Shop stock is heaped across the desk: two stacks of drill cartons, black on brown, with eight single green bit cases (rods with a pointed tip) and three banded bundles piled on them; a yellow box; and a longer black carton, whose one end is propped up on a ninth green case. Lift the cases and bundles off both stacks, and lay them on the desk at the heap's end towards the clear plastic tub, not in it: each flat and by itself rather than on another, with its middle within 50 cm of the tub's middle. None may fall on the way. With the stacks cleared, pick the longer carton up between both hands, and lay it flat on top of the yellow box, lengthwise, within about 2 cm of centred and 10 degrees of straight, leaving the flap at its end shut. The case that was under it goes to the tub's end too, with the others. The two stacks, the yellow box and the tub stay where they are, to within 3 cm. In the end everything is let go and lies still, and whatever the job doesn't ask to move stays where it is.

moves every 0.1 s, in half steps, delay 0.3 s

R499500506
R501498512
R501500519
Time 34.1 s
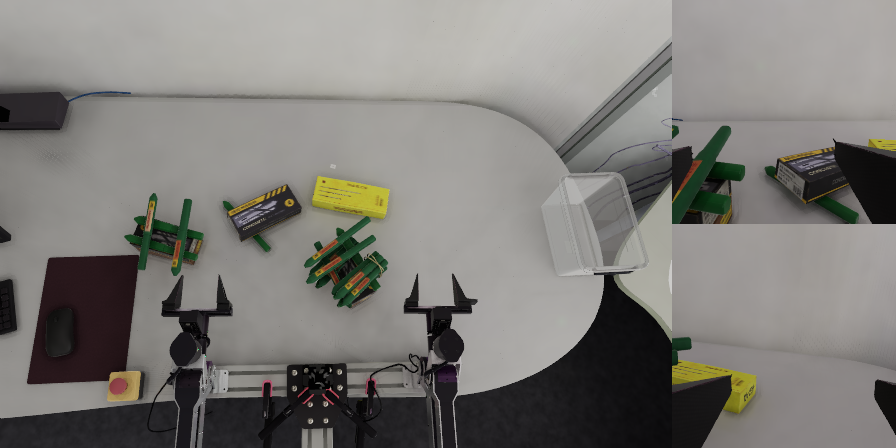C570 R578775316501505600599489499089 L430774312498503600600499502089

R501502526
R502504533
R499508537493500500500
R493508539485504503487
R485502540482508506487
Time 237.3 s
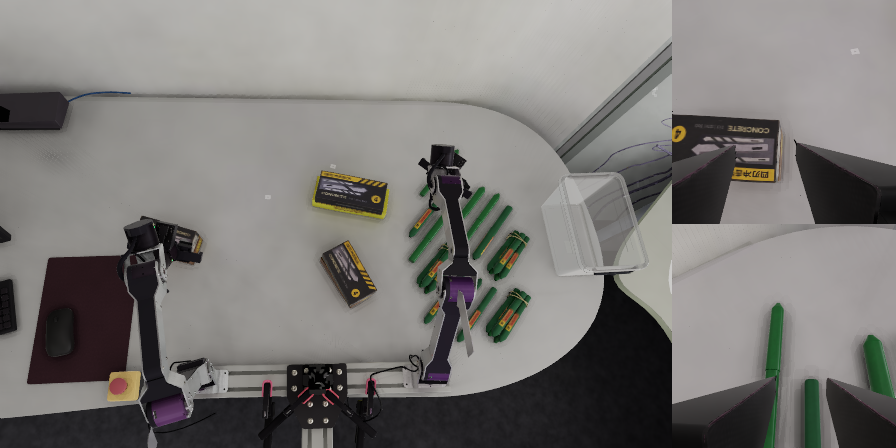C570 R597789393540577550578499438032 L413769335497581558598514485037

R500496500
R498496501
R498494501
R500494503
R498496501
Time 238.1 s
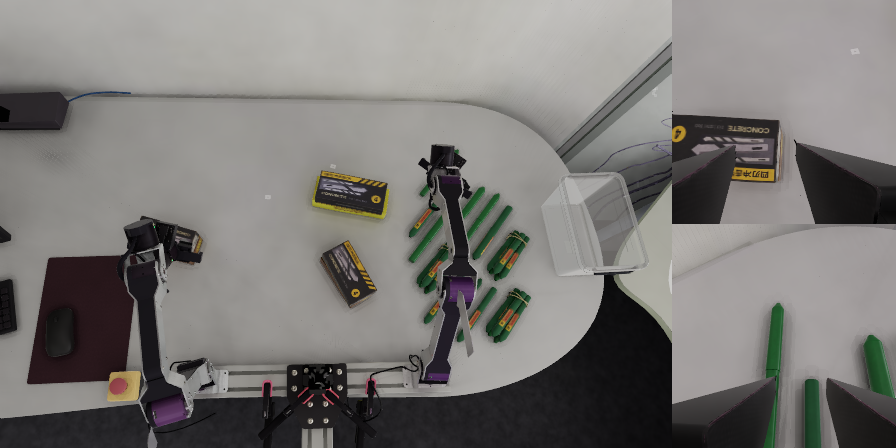C570 R597788393540577550578499438032 L413769335497581558598514485037

R500494503
R500494503
done
